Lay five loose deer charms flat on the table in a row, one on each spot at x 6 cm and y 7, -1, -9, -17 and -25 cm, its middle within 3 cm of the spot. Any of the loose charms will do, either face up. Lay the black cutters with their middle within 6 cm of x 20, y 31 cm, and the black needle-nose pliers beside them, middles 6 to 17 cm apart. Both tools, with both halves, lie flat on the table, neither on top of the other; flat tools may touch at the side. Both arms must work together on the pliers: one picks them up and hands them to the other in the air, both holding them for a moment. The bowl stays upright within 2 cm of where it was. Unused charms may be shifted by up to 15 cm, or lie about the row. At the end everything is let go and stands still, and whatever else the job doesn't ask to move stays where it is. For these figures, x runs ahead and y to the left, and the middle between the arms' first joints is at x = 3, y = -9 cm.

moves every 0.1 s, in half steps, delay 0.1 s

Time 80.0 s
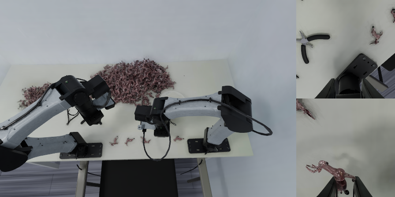C560 R522697312511599500507499600020 L447668320500600500564500423030

R474548486501496522500
R464538495501498522500
R464518497500498518500
R470506496500498514500
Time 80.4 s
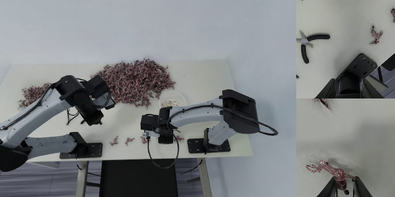C560 R523705309506600501504499600020 L447668320500600500564500423030

R476496495498498512500
R483494494499498510500
R487494492499498508500
R487494492497498508500
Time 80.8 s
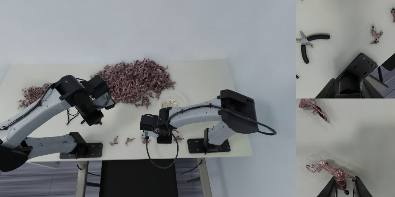C560 R522706310504600501504499600020 L447668320500600500564500423030

R489494492497498508500
R489494492497498508500
R489494492499498506500
R489494492499496506500
R489494492499498506500
R491494493499498506500
R491494493499498506500
R489494492499498506500
R491494493499498506500
R489494494499498506500
R491494493499498506500
R489494492499498506500
R491494493499498506500
R491494493499496506500
R491494493499496506500
R489494492497496506500
R489494492499496506500
R489494492499496506500
R489494492499496506500
R491494493499496506515
R489492492499496506516
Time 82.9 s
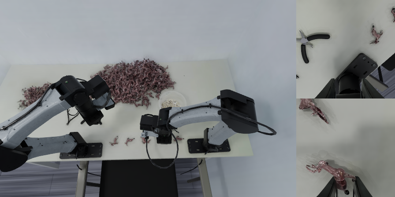C560 R521706310503600501505499600023 L447668319500600499564500423030

R491468495499498506509
R491444495497498506500
R497404504497498506500
R502372512499498508500
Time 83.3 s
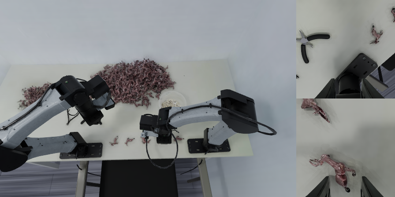C560 R521704310504600501505499600035 L447668319500600499564500423030

R523360527499496506500
R545364540
R559388540497494496500
R558404534497492494500
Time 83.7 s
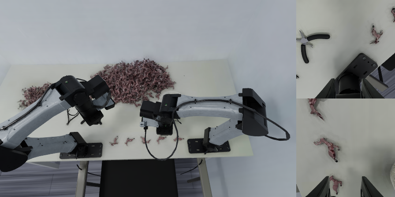C560 R521686316498600502508498600035 L447668319500600499564500423030

R547434514497490496500
R530456500496488497500
R521470493498490500500
R513472494499492504500
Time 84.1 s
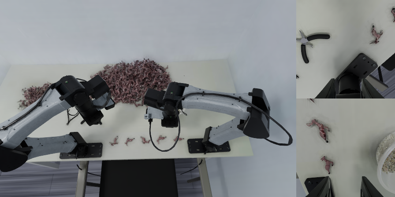C560 R526679320503600500506499600035 L447668319500600499564500423030

R507474495499494506500
R504474497501496506500
R504474497501496508500
R504474497501496508500
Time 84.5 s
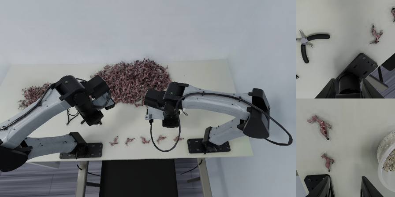C560 R527679319504600500505500600035 L447668319500600499564500423030

R504474497501496506500
R504474497501496506500
R504474497499496506500
R504474497501496506500
R504474497501496506500
R503474496501496508500
R503474496501496508500
R503474496501496508500
R503474496501496508500
R503474496501496508500
R503476496499498506500
R500484498
R500494498
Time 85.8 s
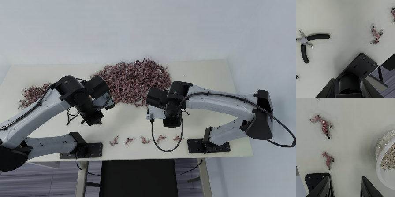C560 R527676319501600501503499600035 L447668319500600499564500423030

hold
hold
hold
hold
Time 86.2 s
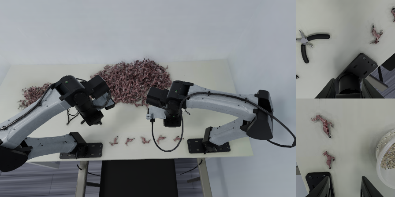C560 R527676319501600500503500600035 L447668319500600499564500423030

hold
hold
hold
hold
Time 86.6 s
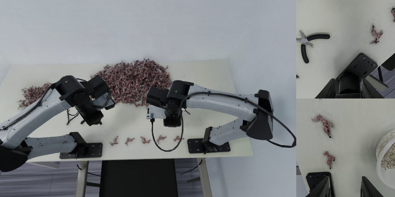C560 R527676319500600500504500600035 L447668319500600499564500423030

hold
hold
hold
hold
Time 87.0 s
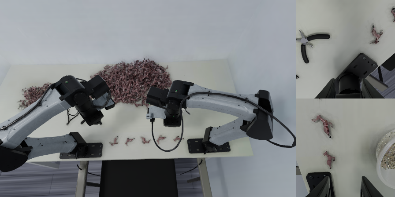C560 R527676319500600500504500600035 L447668319500600499564500423030

hold
hold
hold
hold
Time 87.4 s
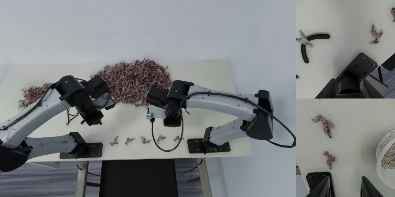C560 R527676319500600500504500600035 L447668319500600499564500423030

done
